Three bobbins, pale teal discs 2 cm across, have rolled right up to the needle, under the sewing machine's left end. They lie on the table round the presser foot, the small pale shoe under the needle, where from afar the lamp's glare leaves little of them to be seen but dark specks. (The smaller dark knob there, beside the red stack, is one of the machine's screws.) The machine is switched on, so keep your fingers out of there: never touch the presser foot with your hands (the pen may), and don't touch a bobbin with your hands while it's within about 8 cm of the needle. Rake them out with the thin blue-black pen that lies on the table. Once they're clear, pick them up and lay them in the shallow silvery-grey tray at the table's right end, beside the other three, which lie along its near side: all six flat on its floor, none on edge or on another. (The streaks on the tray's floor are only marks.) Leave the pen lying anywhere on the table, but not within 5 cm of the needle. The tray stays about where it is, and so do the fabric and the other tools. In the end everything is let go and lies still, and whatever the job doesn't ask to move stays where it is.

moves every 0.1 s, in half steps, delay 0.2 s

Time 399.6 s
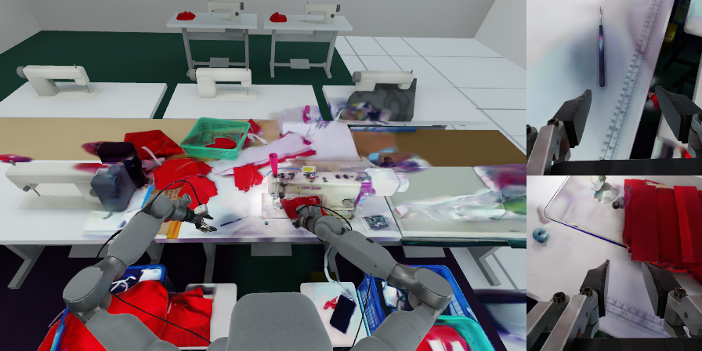C546 R537765429471574561591502541034e625700319 L447762417556579525540501408060e381693312

R385514496
R425516501
R450514499e467486529
R482506503e486480517
R493498502
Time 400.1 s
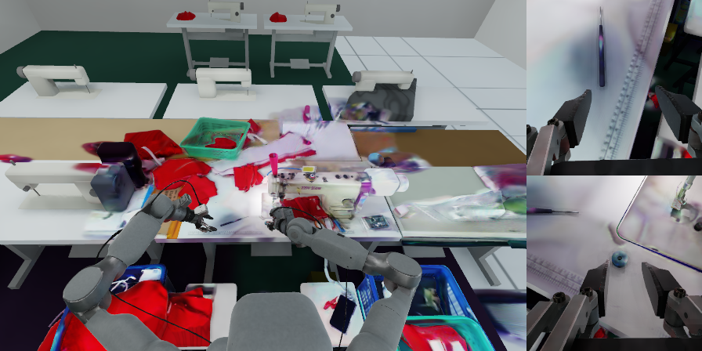C546 R510768427468574559590503544034e612701332 L447762417556579525540501408060e381693312

hold
hold
R499496502
hold
hold
hold
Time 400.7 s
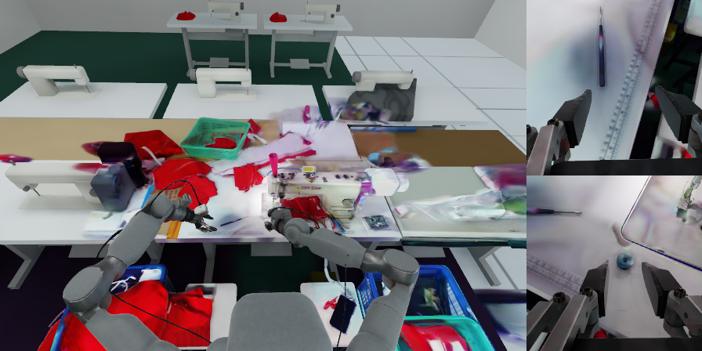C546 R509768428469574559589502545034e610699334 L447762417556579525540501408060e381693312

hold
R495508509
R491518519
R489536525
R492550528e473498519
R497548516e480492514
R505534507
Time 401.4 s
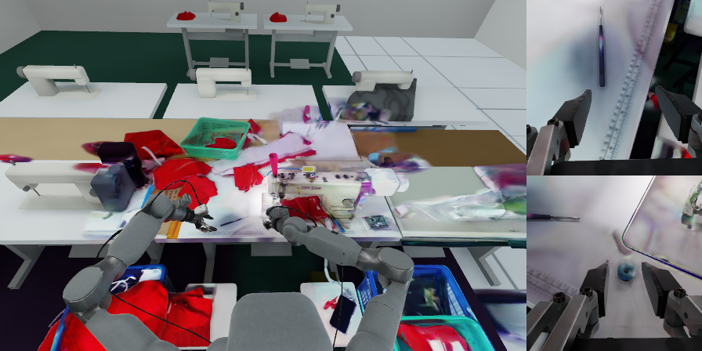C546 R506774432468574559589503545034e607700336 L447762417556579525540501408060e381693312

R504518501
R500510497
R498506499500498500479
R498504499500498500479e497488503
R500504497498500499485e497488503
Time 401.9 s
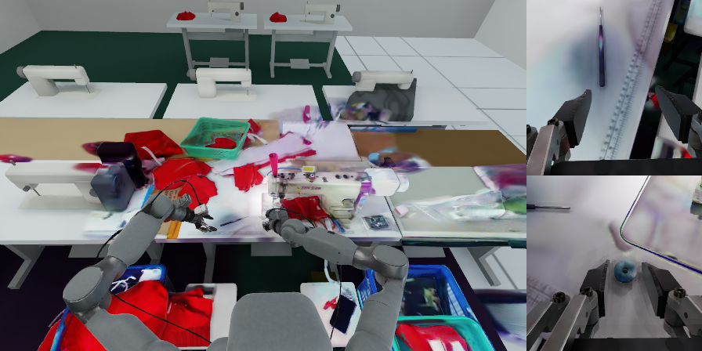C546 R507778433468574560589502545029e605699338 L447762417556579525540501408060e381693312

R500502497498500499495
R500502497500500500495
R501502498500500500495
R501502498500500500505
hold
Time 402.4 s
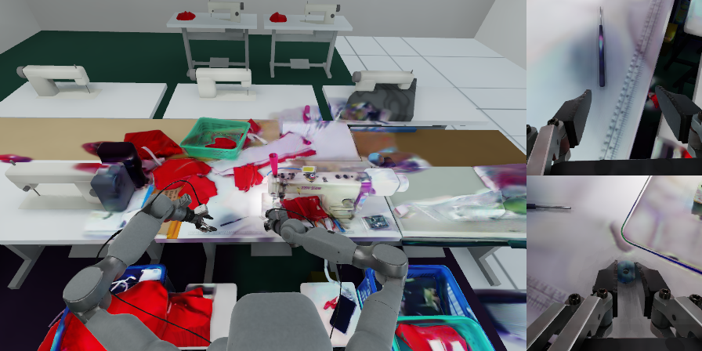C546 R507778433469574560589502545019e605698338 L447762417556579525540501408060e381693312

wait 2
R503488497
R507472495
R524444494
R534420495
R566430497503504500500
R586450495503506500500e559462453
